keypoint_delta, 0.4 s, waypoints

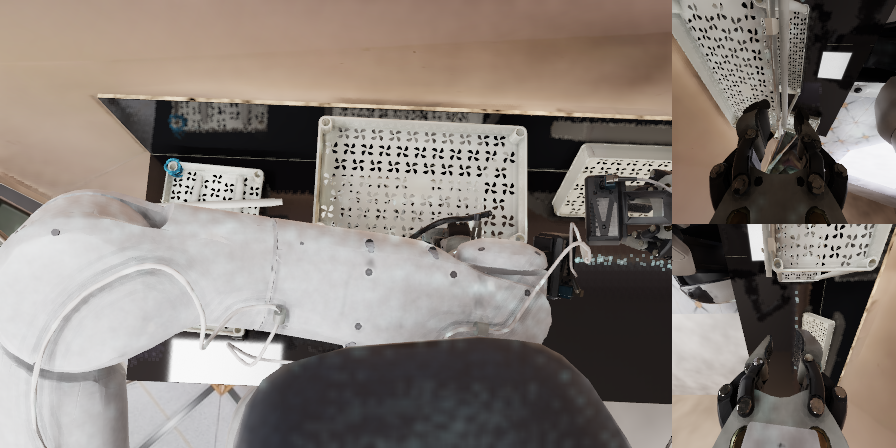R 342 709 147, -28 96 2, 5 0 100, 30. L 132 734 108, 1 95 30, -5 30 -95, 30. Camera 1064, 0 98 20, 100 0 0

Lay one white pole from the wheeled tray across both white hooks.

done
